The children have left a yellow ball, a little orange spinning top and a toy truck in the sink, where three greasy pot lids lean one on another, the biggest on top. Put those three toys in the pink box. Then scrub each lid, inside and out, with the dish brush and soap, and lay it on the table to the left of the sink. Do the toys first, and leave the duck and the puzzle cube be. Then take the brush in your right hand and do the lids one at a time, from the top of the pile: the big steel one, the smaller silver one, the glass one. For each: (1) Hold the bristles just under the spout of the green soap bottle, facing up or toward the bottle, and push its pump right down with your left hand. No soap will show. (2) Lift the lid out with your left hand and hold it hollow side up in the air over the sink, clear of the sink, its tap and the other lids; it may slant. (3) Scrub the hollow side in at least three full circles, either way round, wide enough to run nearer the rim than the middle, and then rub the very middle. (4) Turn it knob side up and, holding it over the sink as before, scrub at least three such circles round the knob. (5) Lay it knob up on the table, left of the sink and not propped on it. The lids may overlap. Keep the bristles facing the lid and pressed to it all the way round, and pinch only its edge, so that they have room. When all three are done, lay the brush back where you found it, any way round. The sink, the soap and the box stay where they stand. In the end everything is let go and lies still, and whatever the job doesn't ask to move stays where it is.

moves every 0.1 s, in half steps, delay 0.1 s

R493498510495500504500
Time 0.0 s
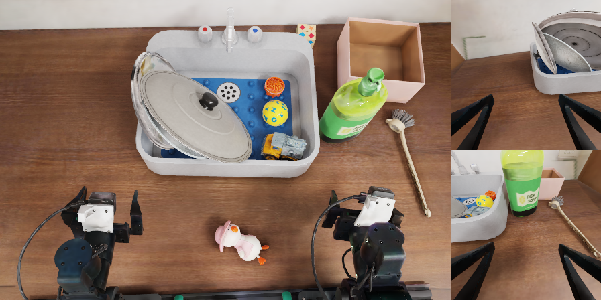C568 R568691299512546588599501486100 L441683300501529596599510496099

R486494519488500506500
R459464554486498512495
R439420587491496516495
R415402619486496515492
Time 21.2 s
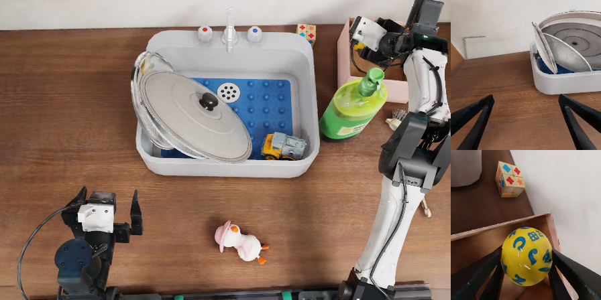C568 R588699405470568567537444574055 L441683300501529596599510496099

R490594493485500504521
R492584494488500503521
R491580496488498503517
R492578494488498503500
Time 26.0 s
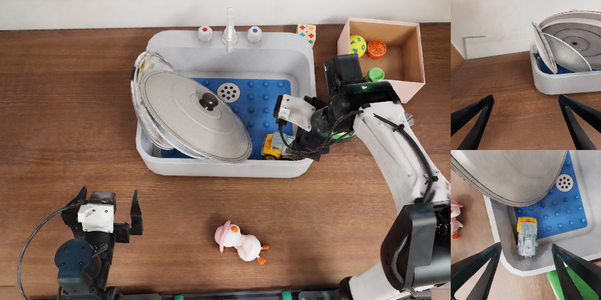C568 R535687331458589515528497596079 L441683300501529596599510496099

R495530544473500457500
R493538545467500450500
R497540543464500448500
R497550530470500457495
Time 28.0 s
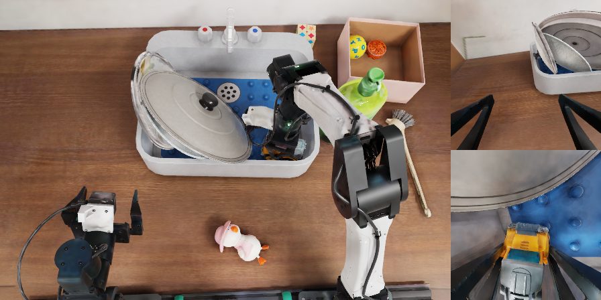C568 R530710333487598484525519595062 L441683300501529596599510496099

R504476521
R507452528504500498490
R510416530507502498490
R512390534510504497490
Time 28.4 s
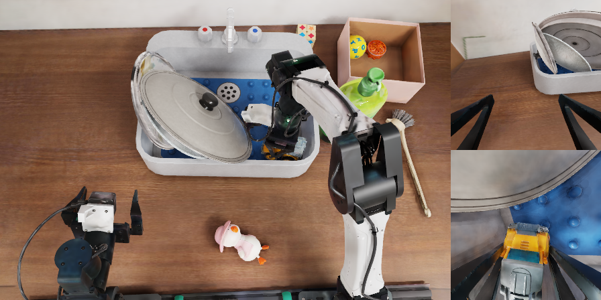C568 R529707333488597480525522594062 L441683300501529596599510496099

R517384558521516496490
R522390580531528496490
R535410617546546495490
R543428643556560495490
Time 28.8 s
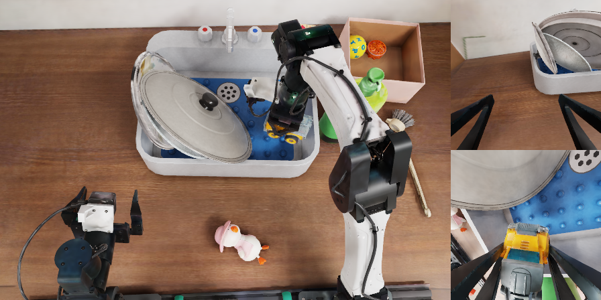C568 R530691340487599489529515595062 L441683300501529596599510496099

R563442653557570498490
R579446650554576501490
R607452636548578503490
R626454622545580507490
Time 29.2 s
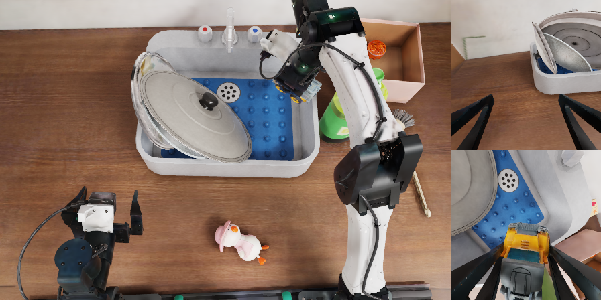C568 R536682364487597523556488582062 L441683300501529596599510496099

R647460601539580505490
R659464585535578504490
R669476562529576502490
R677484548526576502490
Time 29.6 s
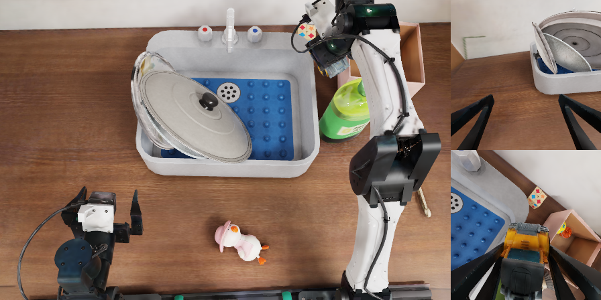C568 R556678382498589546583476550062 L441683300501529596599510496099

R683488530524576498490
R688498520521578496490
R676496515522572494490
R662490515524566491490
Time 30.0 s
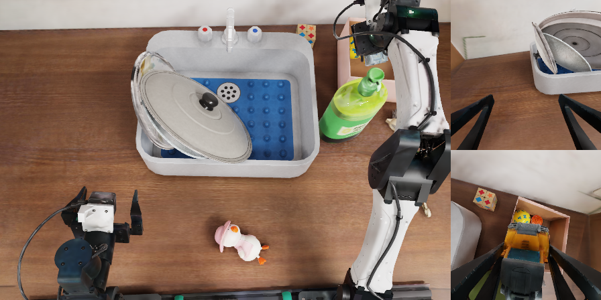C568 R588677390520581556596472507062 L441683300501529596599510496099

R609486512519542492490
R562488507510522493490
R532486504506510495490
R517484508505506496490
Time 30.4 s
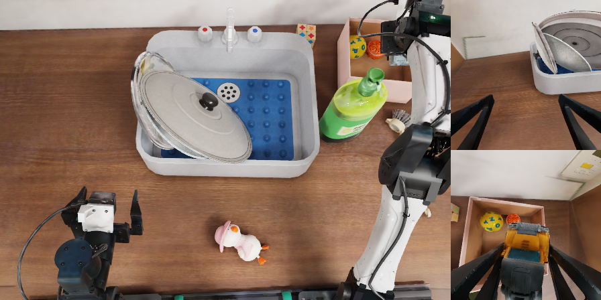C568 R604679391532577555594470486062 L441683300501529596599510496099

R515480506506504495490
R515478506506504495490
R515476506506504495490
R514476505506504495490
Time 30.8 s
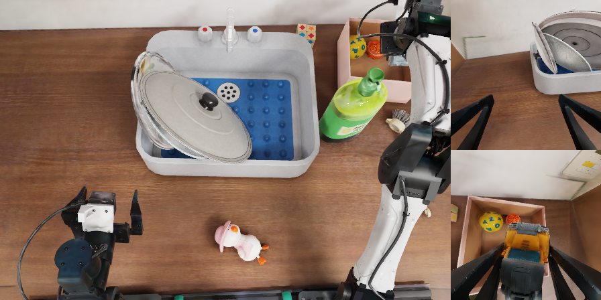C568 R604679391532577555594470486062 L441683300501529596599510496099

R512476507506504495490
R509480504505504496490
R508484503
R504494501
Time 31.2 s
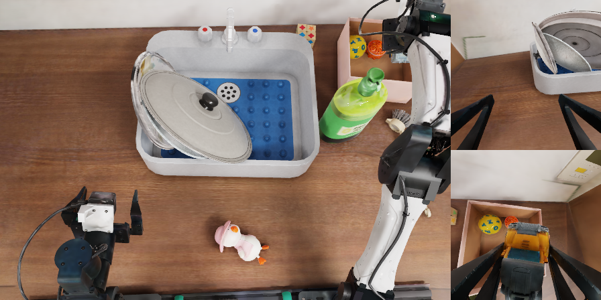C568 R605677392534575556594469485062 L441683300501529596599510496099

hold
hold
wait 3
R504516498496506502490
R508532496493510502490
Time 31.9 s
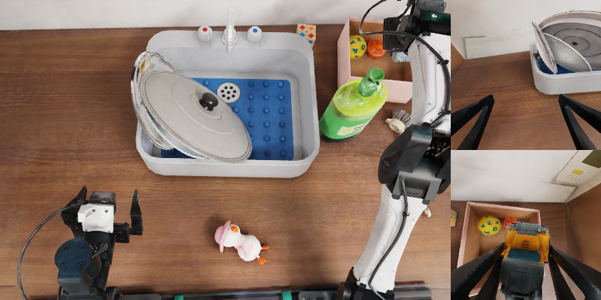C568 R605676392535575557593469483062 L441683300501529596599510496099

R510562493486512505490
R511588488481512506490
R508610486478506506490
R507624480475502506490
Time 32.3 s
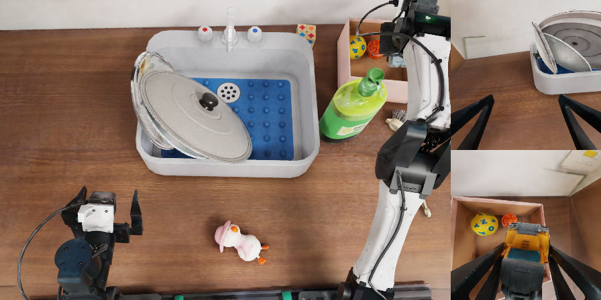C568 R607685393536578551593469481062 L441683300501529596599510496099

R508614479477500508490
R508610479477498508490
R504592481481498506490
R501572486485496506490
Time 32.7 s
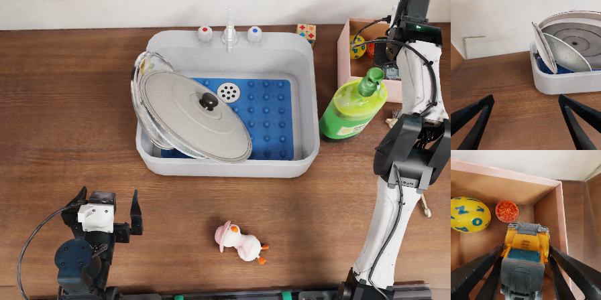C568 R608698392536582544593469482062 L441683300501529596599510496099

R497550488489496504490
R496540489491496506490
R496532489492496504514
R496528489492496504511
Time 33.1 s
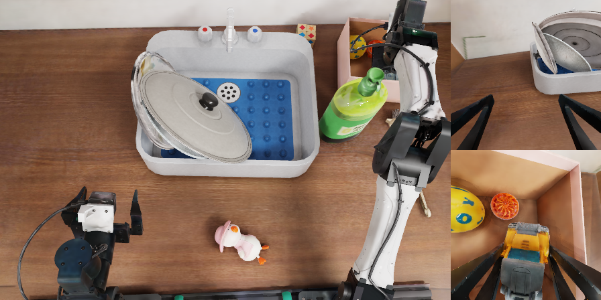C568 R609704391535584541594470482062 L441683300501529596599510496099

R496524489492496504509
R496524489494496505500
R494524491494496505500
R493524490492496504500
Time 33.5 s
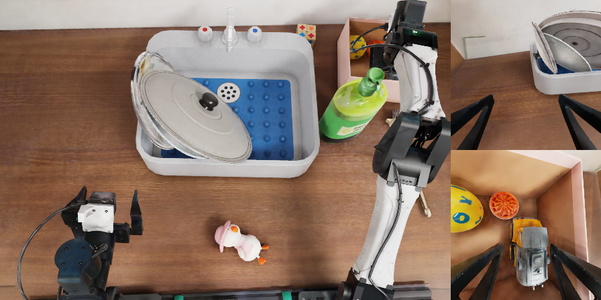C568 R609705391535584541594470482073 L441683300501529596599510496099

R494504495496496502500
R493480500500498500500
R488434503510498497500
R483390510516498495500
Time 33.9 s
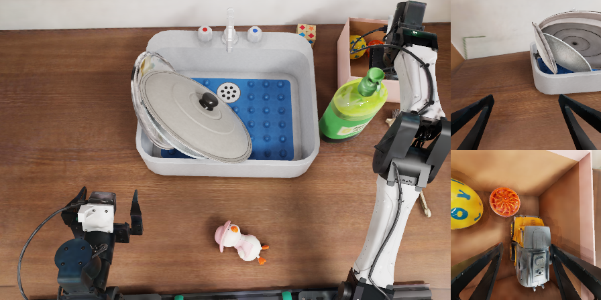C568 R609706390534585539594470484073 L441683300501529596599510496099

R485370494518494499500
R484350481522488504500
R482350441526474512493
R483370407527464521493
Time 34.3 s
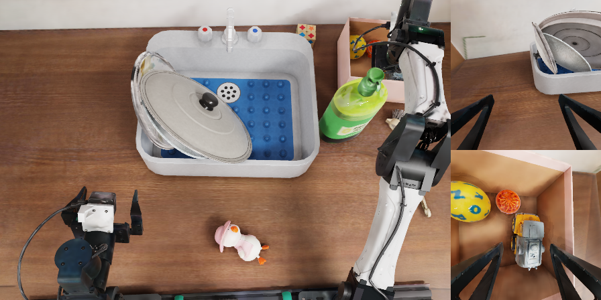C568 R607698387531585542595472486072 L441683300501529596599510496099

R495410364526458522490
R499438346527456521493
R489468339529454515491
R480484344534454508494
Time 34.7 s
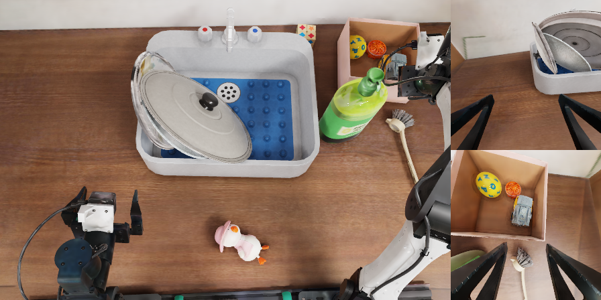C568 R611688364515581556599484497059 L441683300501529596599510496099

R475496351538454503491
R473502354540454500493
R474506355542456497490
R471508355543458493493
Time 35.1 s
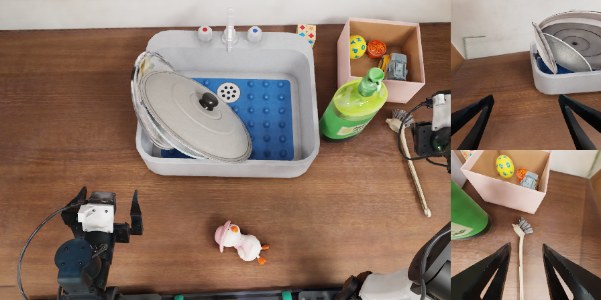C568 R612692337503571570599486510048 L441683300501529596599510496099

R475506368543466490492
R478502380541470486495
R496498419528486489500
R513496450516500492500
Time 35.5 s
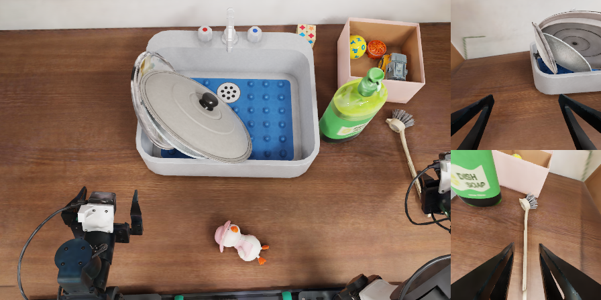C568 R613698312499559581598483514039 L441683300501529596599510496099

R509488482509500494500
R499488494505498496500
R492488501505496496500
R492488501506496499500
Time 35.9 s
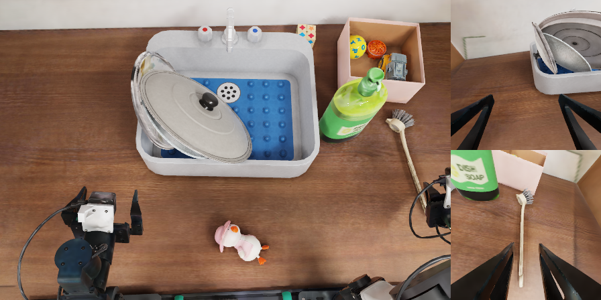C568 R616698308501556583597480512039 L441683300501529596599510496099

R492488501506498499500
R492488501506498499500
R492490501
R494490501
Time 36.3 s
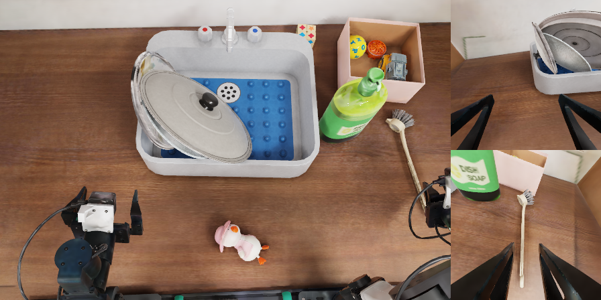C568 R615698308500556583597480513039 L441683300501529596599510496099

R497492500
R499496502
hold
hold
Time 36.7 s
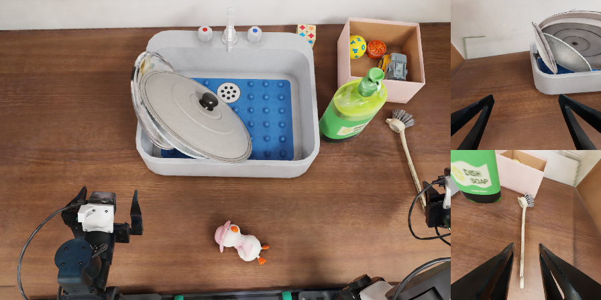C568 R615697308500554584597479513039 L441683300501529596599510496099

hold
R492518504497502508500
R487536508493502512500
R491560518492504514493
R494580531492506511493
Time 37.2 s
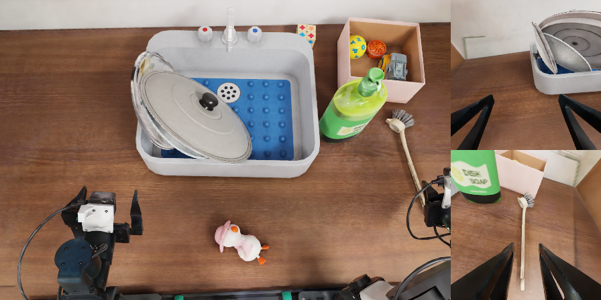C568 R614698309500553585597479513037 L441683300501529596599510496099

R497588533491508508495
R499588532491508508500
R501580526490506507500
R500576520490504507500
